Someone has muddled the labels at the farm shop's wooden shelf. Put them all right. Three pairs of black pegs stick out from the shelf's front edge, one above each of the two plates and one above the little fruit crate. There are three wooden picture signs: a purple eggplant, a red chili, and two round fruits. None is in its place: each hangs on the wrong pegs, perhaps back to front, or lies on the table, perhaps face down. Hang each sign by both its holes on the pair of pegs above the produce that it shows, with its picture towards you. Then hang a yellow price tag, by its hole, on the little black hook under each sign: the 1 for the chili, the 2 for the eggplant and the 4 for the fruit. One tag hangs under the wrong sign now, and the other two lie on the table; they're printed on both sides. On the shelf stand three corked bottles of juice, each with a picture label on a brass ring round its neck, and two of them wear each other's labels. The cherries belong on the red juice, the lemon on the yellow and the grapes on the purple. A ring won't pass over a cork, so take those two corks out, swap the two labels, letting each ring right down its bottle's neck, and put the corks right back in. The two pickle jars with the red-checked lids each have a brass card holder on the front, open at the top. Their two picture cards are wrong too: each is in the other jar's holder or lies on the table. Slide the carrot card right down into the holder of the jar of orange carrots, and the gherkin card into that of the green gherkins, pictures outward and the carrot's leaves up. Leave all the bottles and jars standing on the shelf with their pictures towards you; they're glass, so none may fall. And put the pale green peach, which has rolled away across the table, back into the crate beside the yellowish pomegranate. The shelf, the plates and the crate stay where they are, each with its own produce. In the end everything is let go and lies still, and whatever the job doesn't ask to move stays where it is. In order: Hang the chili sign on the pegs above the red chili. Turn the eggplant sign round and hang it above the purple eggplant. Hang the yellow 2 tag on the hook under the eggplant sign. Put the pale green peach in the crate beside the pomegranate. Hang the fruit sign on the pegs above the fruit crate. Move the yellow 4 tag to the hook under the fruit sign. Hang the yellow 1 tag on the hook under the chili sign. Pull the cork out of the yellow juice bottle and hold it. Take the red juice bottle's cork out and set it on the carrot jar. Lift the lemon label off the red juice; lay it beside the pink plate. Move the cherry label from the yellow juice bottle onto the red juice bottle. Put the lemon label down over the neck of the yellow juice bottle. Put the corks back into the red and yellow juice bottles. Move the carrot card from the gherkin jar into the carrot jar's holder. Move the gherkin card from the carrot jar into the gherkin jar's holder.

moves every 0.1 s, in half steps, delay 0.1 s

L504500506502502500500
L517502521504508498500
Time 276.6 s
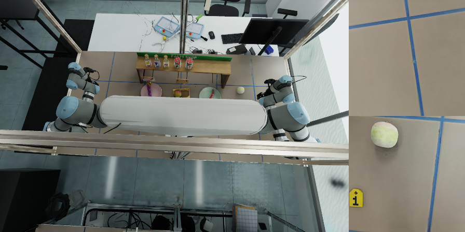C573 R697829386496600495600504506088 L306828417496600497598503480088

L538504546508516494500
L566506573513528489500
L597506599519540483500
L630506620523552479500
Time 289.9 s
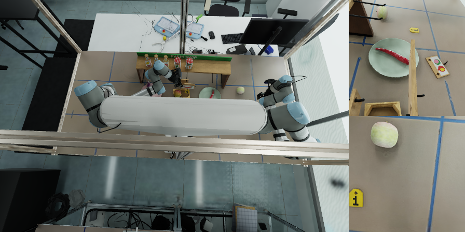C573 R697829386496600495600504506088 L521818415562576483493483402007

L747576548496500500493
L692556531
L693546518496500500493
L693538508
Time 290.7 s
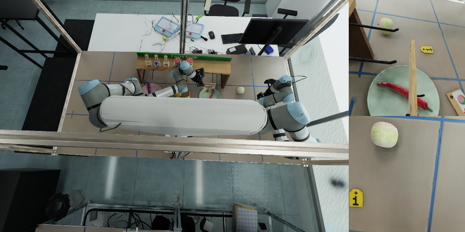C573 R697829386496600495600504506088 L571830421563576481493481402007

L607502483
L567502487
L540500492
L520500497
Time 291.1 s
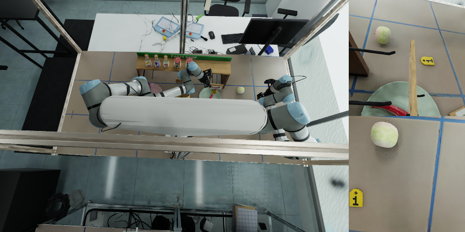C573 R697829386496600495600504506088 L583831419563575480493480402007

L508502500
L504502500
hold
hold
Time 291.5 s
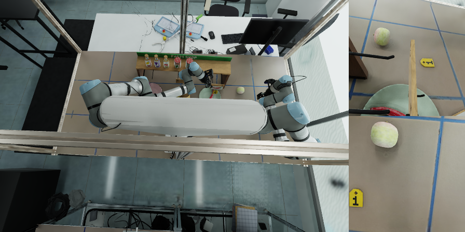C573 R697829386496600495600504506088 L585831418563575480493480402007

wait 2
L498502506498498500493
L499504512
L499506516
L499506520496498502493
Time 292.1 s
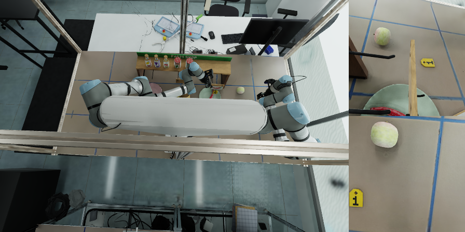C573 R697829386496600495600504506088 L585832419563575480494479402007

L499506522
L499504522
L499504518
L499502516
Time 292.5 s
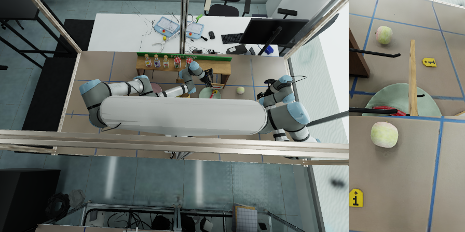C573 R697829386496600495600504506088 L585832421562575479494478403007

L497502516
L497502514498498500493
L499502514
L499502514
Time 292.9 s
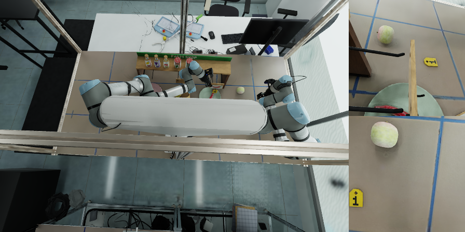C573 R697829386496600495600504506088 L585833422562575479495477403007

L499500512
L499500512
L499500512
L499500512
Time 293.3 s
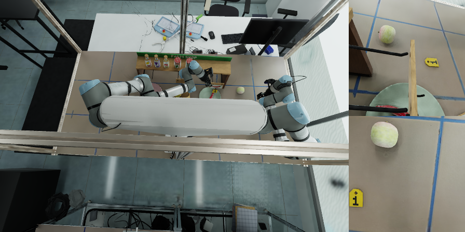C573 R697829386496600495600504506088 L585833423562575479495477403007

L499500512
L499500512
L499500512
L498500510
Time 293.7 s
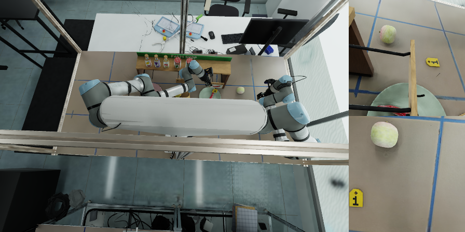C573 R697829386496600495600504506088 L585834424562575479495477403007

L498500510
L498500510502500500493
L498500510
L499500512504500500493
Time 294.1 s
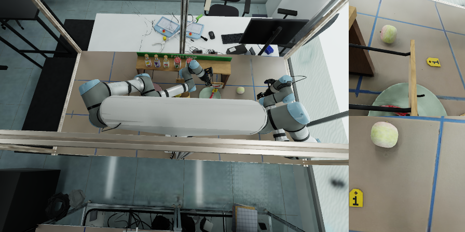C573 R697829386496600495600504506088 L585834425562575479495477403007

L499500512
L498500510
L498500508
L498498506
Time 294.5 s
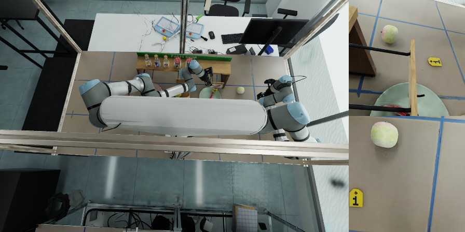C573 R697829386496600495600504506088 L585834425563575480495478403007

L498498506
L498498504
L498498504
hold
hold
